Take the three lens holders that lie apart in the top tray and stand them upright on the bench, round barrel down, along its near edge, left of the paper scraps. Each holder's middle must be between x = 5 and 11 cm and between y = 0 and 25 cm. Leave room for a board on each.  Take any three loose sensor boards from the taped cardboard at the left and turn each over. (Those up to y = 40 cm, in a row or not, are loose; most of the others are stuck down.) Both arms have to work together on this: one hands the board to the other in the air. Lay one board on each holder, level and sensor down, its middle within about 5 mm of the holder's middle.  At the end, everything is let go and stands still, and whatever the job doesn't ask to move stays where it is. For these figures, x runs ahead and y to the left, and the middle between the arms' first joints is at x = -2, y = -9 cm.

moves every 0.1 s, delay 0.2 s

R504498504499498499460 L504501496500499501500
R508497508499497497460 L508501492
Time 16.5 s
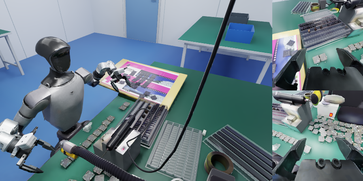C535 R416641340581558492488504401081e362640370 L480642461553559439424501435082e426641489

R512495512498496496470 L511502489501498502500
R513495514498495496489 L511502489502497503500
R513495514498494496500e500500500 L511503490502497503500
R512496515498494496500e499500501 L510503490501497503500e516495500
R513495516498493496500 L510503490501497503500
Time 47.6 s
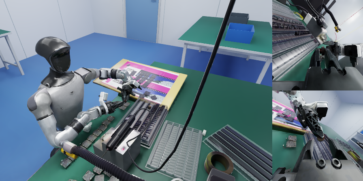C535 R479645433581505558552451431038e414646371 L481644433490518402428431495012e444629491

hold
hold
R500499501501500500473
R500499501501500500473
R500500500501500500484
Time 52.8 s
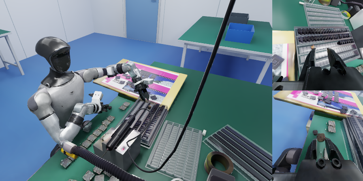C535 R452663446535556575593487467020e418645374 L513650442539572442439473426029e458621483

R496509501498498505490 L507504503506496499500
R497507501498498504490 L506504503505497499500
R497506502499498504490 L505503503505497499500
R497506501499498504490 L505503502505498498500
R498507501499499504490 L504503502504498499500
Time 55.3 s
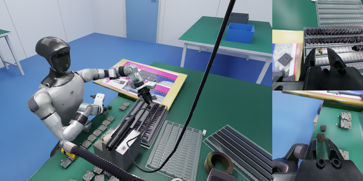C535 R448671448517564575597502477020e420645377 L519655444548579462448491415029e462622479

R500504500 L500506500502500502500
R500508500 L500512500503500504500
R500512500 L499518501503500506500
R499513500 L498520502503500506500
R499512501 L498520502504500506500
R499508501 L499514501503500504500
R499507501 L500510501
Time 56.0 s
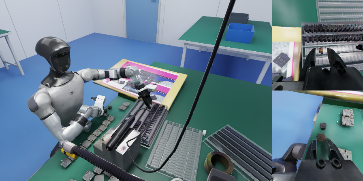C535 R448675448517564575597502476020e419645376 L519660443543583464448491415029e463623477

R499506500 L500508501
R499505500 L500506501
R499503500 L500504501
R499502501 L499503501
L500502500
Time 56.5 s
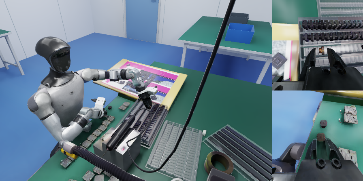C535 R448678448517564575597501476020e418646376 L519664443541584466448491415029e464624476

R499501500500500500519 L500502500500500500476
R499500501500500500519 L500502501500500500476
R499500501500500500514 L499502501500500500488
L499502501500500500494
L499501501500500501494
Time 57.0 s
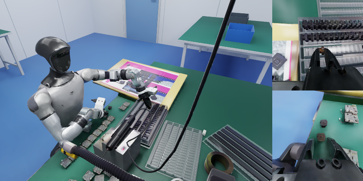C535 R448678448517564575597502476036e418646376 L519664443542584466448491415012e464624476

L499501501500500501494
L499502501
R500495500 L499495501500499499490
R500490500 L499489501499499497490
R500487500 L499483500498499496490
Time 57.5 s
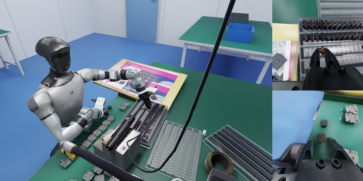C535 R447678448517564575597502476038e418646377 L519664443542584465448491415012e464624476

R500485500 L501479499496500495490
R499490500 L503482497496500496490
R501488499 L499484497496501497490
R502486498501501499500 L495484496496502498490
R503482497501501498500 L493482495495502498490
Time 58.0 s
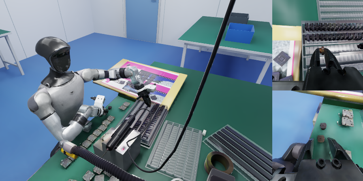C535 R448674448518565574597501476038e419645377 L518660444545582464448491415012e462623478

R502487497 L495485495496501499490
R504488495502503496500 L493487494493503500490e495491509
R505488494503505494500 L491487494491506500490e492489512
R507485492504506491500 L489487493488507500490
R506488494503504493500 L491490490489506500490
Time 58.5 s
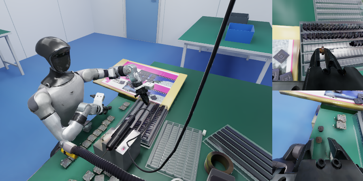C535 R449668447522563575596497474038e420645376 L515656444543581459446487417012e461622480

R507489493502504492500 L493486492489506499490
R509487493503505491500 L492485492488507499490
R510486491503506490500 L489486493487507500490
R508488493503505492500 L494486493490505499490
R509489492503505492500 L494485493490505498490
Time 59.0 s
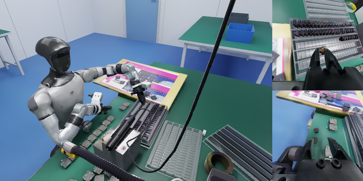C535 R451664444534557575594488467038e417646373 L508655441534576444439472425012e457619485

R509488491503505491500 L492486493489506499490
R511487490503506490500 L489487494487507499490
R508489493503505492500 L494486494490505498490
R509490493503505492500 L495486495490505498490
R510489491503505491500 L492486494489506499490
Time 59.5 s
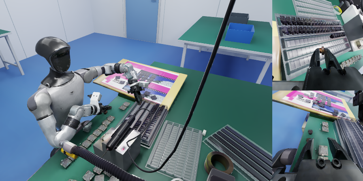C535 R454659440546549574589478459038e414646370 L503653439526568431435460436012e453619488

R511488489503506490500 L489488495488507500490
R507490493503504492500 L493488495490505498490
R508490493503504492500 L493488494490505498490
R509490491503505491500 L491489494489506499490
R510489489503506490500 L488489494488507500490
